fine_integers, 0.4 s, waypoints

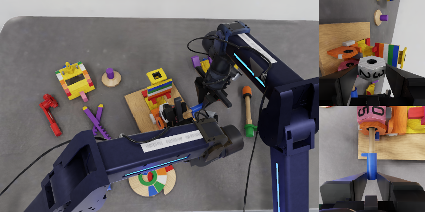R 392 -149 66, -23 18 -96, 89 43 -13, 17. L 323 -36 122, 79 37 -49, 45 20 87, 46. Camera 8 -2 700, 51 -2 -86, 0 -100 2
39162,-14936,6602,-15340,-24058,-386,1749,32260,-3602,12230,12585,19634,11567,4593

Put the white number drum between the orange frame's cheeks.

39168,-14950,6594,-15342,-24067,-389,0,32577,-3874,10063,12592,19661,11585,0
